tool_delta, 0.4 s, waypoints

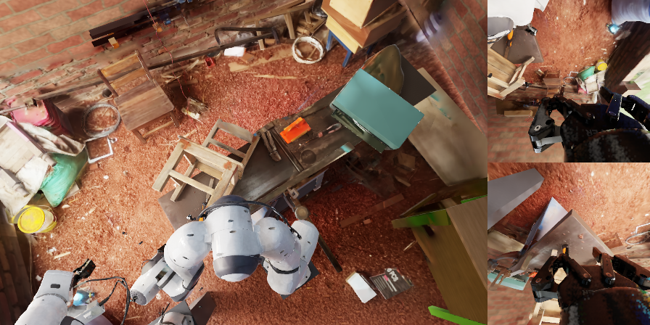R -280 1303 25, 21 83 51, -97 12 20, 62. L -539 951 -57, -26 88 40, -84 -1 -54, 88. Camera 1389, 0 95 30, 100 0 0

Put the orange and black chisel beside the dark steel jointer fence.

R490493513500500500501
